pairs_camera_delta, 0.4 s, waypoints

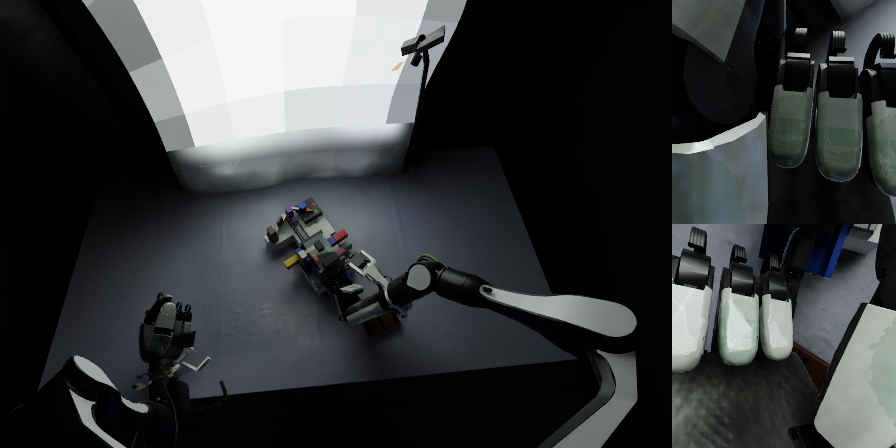R 26 116 906, 1 -31 95, 51 -82 -27, 49, tips 50 112 67, 57 41 74, 21 75 0, 32 74 -16, 44 72 -32. L -347 161 769, -8 -85 -52, -38 -46 80, 11, tips 37 -90 65, 38 -58 71, 15 -76 5, 31 -74 -7, 46 -73 -20. Camera 953, 0 -45 -89

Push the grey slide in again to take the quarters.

R: position x=+22 y=+35 z=-11 rotation rx=-1.9 ry=+0.5 rz=-0.7 grip=+5 thumb thumb_x=+0 thumb_y=-1 thumb_z=+0 index index_x=+0 index_y=+0 index_z=+0 | L: position x=+0 y=+0 z=+0 grip=+5 thumb thumb_x=+0 thumb_y=+1 thumb_z=+0 index index_x=+0 index_y=-1 index_z=+0 middle middle_x=+0 middle_y=+0 middle_z=+0
